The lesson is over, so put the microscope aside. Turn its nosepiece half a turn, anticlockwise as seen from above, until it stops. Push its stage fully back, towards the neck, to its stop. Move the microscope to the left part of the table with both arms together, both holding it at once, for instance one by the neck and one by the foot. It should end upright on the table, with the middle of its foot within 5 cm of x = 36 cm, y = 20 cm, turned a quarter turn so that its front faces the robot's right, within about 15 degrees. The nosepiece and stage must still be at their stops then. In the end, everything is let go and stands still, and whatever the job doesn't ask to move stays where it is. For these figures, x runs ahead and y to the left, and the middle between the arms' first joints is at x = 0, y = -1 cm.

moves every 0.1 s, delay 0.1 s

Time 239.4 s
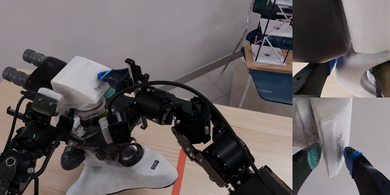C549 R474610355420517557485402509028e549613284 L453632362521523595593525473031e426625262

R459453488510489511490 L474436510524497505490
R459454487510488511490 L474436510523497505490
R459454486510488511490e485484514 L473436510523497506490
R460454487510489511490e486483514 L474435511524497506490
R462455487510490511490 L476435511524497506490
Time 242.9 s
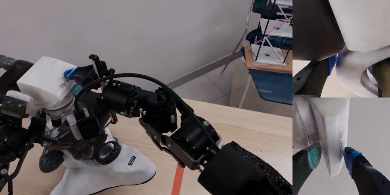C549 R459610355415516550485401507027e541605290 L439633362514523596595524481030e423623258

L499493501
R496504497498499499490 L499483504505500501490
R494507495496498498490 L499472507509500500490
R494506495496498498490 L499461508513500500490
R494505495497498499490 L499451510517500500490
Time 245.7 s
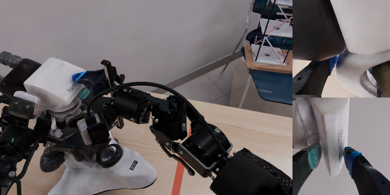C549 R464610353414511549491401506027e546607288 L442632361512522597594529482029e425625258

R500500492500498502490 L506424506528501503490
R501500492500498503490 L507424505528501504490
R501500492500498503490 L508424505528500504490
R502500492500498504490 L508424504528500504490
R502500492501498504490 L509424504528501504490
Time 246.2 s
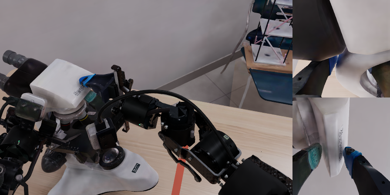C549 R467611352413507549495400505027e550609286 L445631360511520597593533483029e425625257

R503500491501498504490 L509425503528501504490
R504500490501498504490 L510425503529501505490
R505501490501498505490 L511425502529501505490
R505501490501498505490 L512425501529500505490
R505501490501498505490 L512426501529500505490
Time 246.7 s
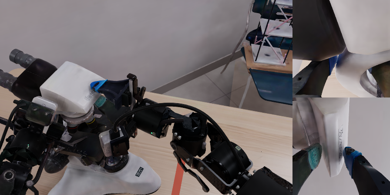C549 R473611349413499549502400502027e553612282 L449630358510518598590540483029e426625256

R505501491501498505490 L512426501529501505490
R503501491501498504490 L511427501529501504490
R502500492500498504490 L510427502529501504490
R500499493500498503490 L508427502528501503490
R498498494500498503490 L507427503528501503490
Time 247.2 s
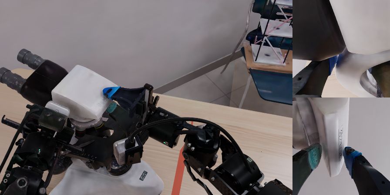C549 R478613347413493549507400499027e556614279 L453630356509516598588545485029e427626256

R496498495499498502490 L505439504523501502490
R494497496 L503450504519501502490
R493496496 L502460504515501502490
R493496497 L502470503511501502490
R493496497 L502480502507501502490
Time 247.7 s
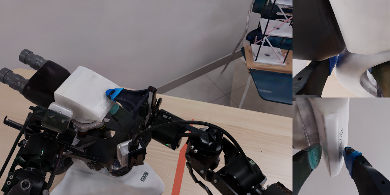C549 R479613347413493549508400499027e557614278 L453630356508516598588546485029e427626256

R493495497 L501490500503501502490
R493495497 L501488501504501502490
R493495497 L501487502504501502490
R493495497 L501487502504501502490
R493495497 L501487502504501502490
R493495497 L501487502504501502490
R493495497 L501487502504501502490
R493495497 L501487502504501502490
R493495497 L501487502504501502490
R493495497 L501487502504501502490
R493495497 L501487502504501502490
R493495497 L501487502504501502490
R493495497 L501487502504501502490
R493495497 L501487502504501502490
R492492496500497502490 L500476504508501501490
R490488496500497503490 L499466505512501501490
R491486497500497504490 L500459506515501501490
R491483497501497504490 L501451506518501501490
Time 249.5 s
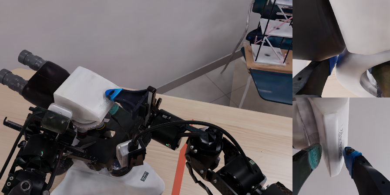C549 R478613347413493549508400499027e557614278 L453630356508516598588545486029e427626255

R491481496502497505490 L502442506521501501490
R491478496503497506490 L503435507524502501490
R491476496503497506490 L503433506525502501490
R491474496504497507490 L503431506525502501490
R492472497504497507490 L504429506526502501490
R492470496505497508490 L504427506527503501490
R491468496506497509490 L504425505528503501490
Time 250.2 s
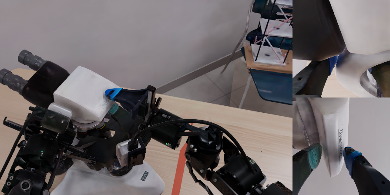C549 R478613347413493549507400500027e557614279 L453630356508516598588545486029e427626256

R491466496506497509490 L505423505529503501490
R491463496507497510490 L504421505530503501490
R491461496507497510490 L504419505530503501490
R488461497507497510490 L501419506530502501490
R485461497507497510490 L499419507530502501490
R481462498507496510490 L495419508530502501490
R479462499507496510490 L492418509531502502490
R477463499507496510490 L490418510531502503490
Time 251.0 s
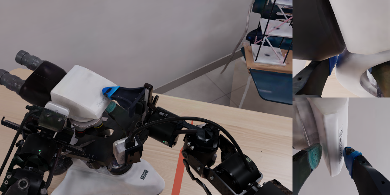C549 R476612348413493548508400500027e555614280 L451630356506517598590542487029e427626256

R476463498507496510490 L489418511531503505490
R474464497507495509490 L486417512531504506490
R472465496506495509490 L484417513531504507490
R471466496506495509490 L482416514531505508490
R469466495506495509490 L480416515531506509490
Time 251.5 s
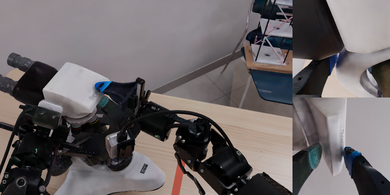C549 R473611350412491548509400499027e551613282 L448630357501517599592539492029e427626256

R467467495505495508490 L478416516531506509490
R466468495505494508490 L476415517531507509490
R466470494505494508490 L476416518531508509490
R466472494504495507490 L475417518531509510490
R467474494503495506490e482490512 L475420518530509510490
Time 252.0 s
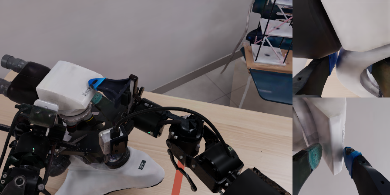C549 R470611352412490547510401499027e548613284 L446630357498517598592539495029e427626256

R467477494503495506490e483491512 L475423519529509510490
R469480493503494505490 L475425518528509510490
R470482493502494504490 L475428518527510510490
R470485493501495503490 L475430518526509510490
R470487492500495503490 L475433518525509510490
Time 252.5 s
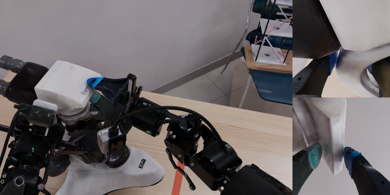C549 R469611352412490547510401498027e548611285 L445631357497518598592538496029e427626256

R471491492499495502490 L474446517520509510490
R471495493499495501490 L473460516515509510490
R471499492498495500490 L472473515510509510490
R471503492497496499490 L472487513505509510490
R471503492497496499490 L471487513505509510490
R471502492497495499490 L472487513505509510490
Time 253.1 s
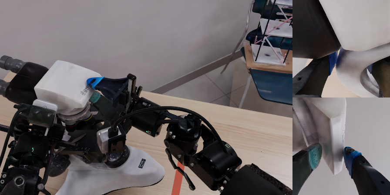C549 R469610352413490547511401498027e548611285 L445631357497518598592538496029e427626256

R471502492497495499490 L472487513505509510490
R472502492497495499490 L472487513505509510490
R472502492497495499490 L472487513505509510490
R472502492497495499490 L472487513505509510490
R472502492497495499490 L472487513505509510490
R472502492497495499490 L472487513505509510490
R472502492497495499490 L472487513505509510490
R472502492497495499490 L472487513505509510490
R472502492497495499490 L472487513505509510490
R472503492497495499490 L472487513505509510490
R472503492497495499490 L472487513505509510490
R500500500500500500490 L500500500500500500490
hold
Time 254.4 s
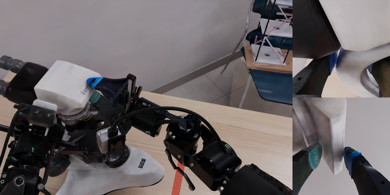C549 R469611352412490547511401498027e548611285 L445631357497517598592538496029e428627256

R498495500 L503487502503501501490
R500495502 L504486503503503502490
R500495502 L504487503503503502490
R500495502 L504487502503503502490e493495504
R500495502 L505487502503503502490e493495504
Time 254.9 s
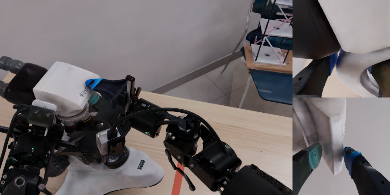C549 R469611351412490546510400498026e548611285 L445631357496518598593537497029e429627255

R500495502 L504486502504503502490
R500495502 L504487502504503502490
R500495502 L504487502504503502490
R495489500499499503490 L505478504507503502490
R491483498499498504490 L505469505510503502490
R492479497500498505490 L506461506514503503490
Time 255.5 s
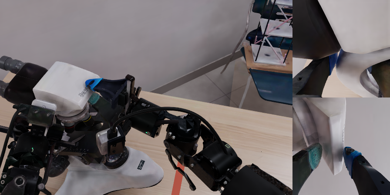C549 R469611351412492546509400499026e549611285 L445631357495519598593537497029e428627256

R493475497502498507490 L508453506517503504490
R495471496504498509490 L509445506520504504490
R495466495506497510490 L510437506523504505490
R497463495507498511490 L511435506524504505490
R497459495508498512490 L511433505525504505490
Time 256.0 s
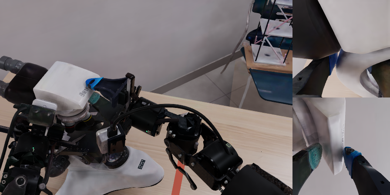C549 R469611351412492547509400500026e549611285 L445631357495519598593538498029e428627256

R497456494509498513490 L512431505526504505490
R497452494510498514490 L513429504527505505490
R496448494511498514490 L513430504527505505490
R495444494512498515490 L512430505526505505490
R493445494511497515490 L510430505526505505490
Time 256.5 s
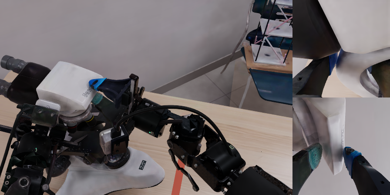C549 R470611351412492547510400500026e549612284 L446631357495518598592539498029e428627256

R491445494511497514490 L508430506526505505490
R487445495511498514490 L505430507526506504490
R484445495511498514490 L501430508526506504490
R481445495511498514490 L499430508526506505490
R479445494511498514490 L497430508527506505490
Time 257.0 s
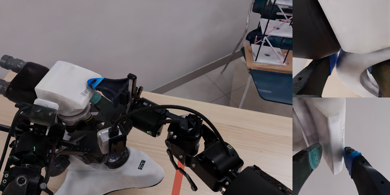C549 R469611352412492548509400500026e548612285 L445631357495519598593538497029e428627256

R478445494511498513490 L495429509527507506490
R476446493511497513490e487489511 L494428510527508507490
R475446492511497513490 L492428511527509508490
R474446491511497514490 L490428512527510509490
R472447491511496514490 L489427513527511510490
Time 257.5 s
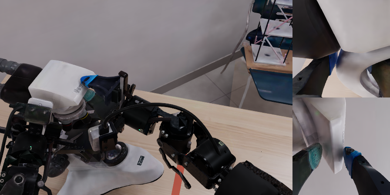C549 R466610353414492550508400499026e546611286 L442631358492520598594534501029e427627256

R470447490511496513490 L487426514527512510490
R469447489511496513490 L485426515527513510490
R467448488511495513490 L483426516527514511490
R466448487511495512490 L482425517527516511490
R465449486511494512490 L481425518527517511490
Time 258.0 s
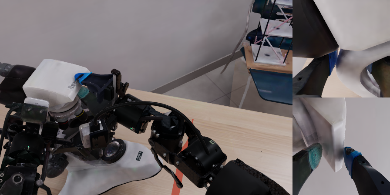C549 R463610355415492553509400499026e544610287 L440632358489520597594534504029e427627256

R465453485510494510490 L480425518527517511490
R466457486509494509490 L480424519527518511490
R467460485509493508490 L480424519527518511490
R467464485508493507490 L480424519527518511490
R467468485507493506490 L479433518524518511490
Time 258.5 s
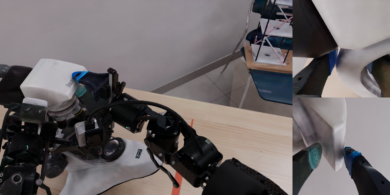C549 R462609355416492554509400499027e543610287 L439632358488520597594534505029e427626256

R467471485506493505490 L479442518521518510490
R468478486504493503490 L478451517517518510490
R469484487503493502490 L478460516514517510490
R470491487501493500490 L477469515511517510490
R472497487500494499490 L477478513508517509490
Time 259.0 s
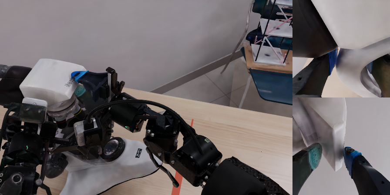C549 R462609355416493554508400500026e542610287 L439632358487520597594534505029e427626256

R472497487500494499490 L477478513508518509490
R472496486501494499490 L477478513508518510490
R472496486501494499490 L477478513508518509490
R472496487500494499490 L477478513508518509490
R472496487500493499490 L477478513508518509490
R472496487501493500490 L477478513508518509490
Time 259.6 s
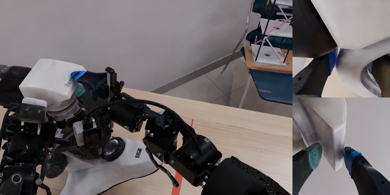C549 R462609355416493554508400500026e542609287 L439632358487520597594534505029e427626256

R473496487501494500490e484502501 L477478513508518510490
R473496487501494500490 L478478513508518510490
R473496487501494500490 L478478513508518510490
R473496487501494500490 L478478513508518510490
R473496487501494500490 L478478513508518510490
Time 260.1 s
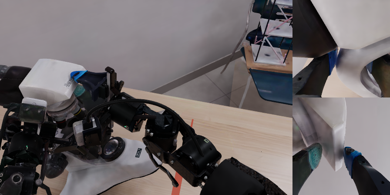C549 R461609355416493554508400500026e542610287 L439632357487520597594534505029e428627256

R473496487501494500490 L478478513508518510490
R473496487501494500490 L478478513508518510490
R473496487501494500490 L478477513508518510490
R500500500500500500490 L500500500500500500490
hold
R498495499 L502488502
R499494501 L504487503503503502490
R500494502 L505486503503503502490
R500494502 L505486504503503502490e493495505
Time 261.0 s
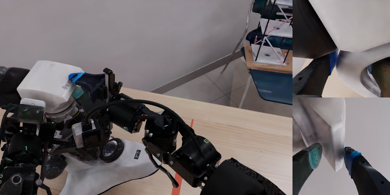C549 R461610354415495553507400501026e542610287 L438633357485522597594532507029e429627256

R500494502 L506486504504503502490e493495505
R500494502 L506486503504504503490
R500494502 L505486503504504502490
R500494501 L505486503504503502490
R500494502 L506486503504503502490
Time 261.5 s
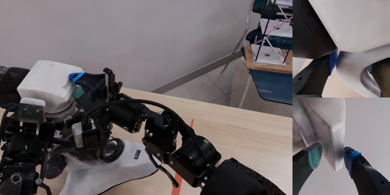C549 R461610354415495553507400501026e542610287 L438633357485522596594532507029e427626256

R500494502 L506486503504503503490
R496494499500499500490 L506484504505503503490
R491495496499498500490 L506481504506504503490
R493495496 L506478505507504503490
R494494496 L507475505509504504490
R496494495 L509475504509504505490
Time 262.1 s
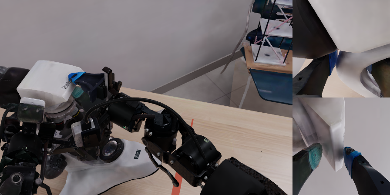C549 R461610354415496553506400502026e543610287 L438633357485522596594532507029e427626256

R499495495 L510475504509504505490
R501495495501498502490 L512474503509503506490
R502495495501498503490 L513474503509503507490
R504495494502498503490 L514474503509504507490
R505495494502498503490 L515474503509504508490
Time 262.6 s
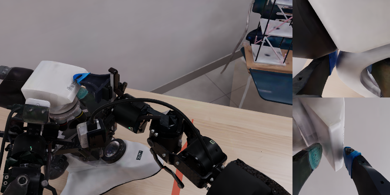C549 R464610354415495553507400502026e545611286 L440632356484521596593535508029e428627257

R506496494502498504490 L516475503509504508490
R506496494502498504490 L516475503509504508490
R505496493502498504490 L516475502509504508490
R505497493502498504490 L516476502509504508490
R505497493501498504490 L516476502509504508490
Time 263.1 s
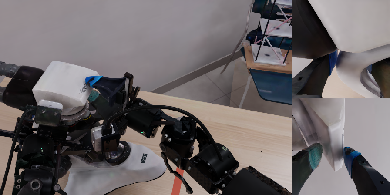C549 R470610352416490553513401501026e549612284 L445631355482519597591541509029e429628257

R505497493501498504490 L516477502509504508490
R505497493501498504490 L516477502509504508490e509506501
R505497493501498504490 L515477502509504508490e511507501
R505498494501498504490 L515478502509504508490
R504498494501498504490 L516478502509504508490
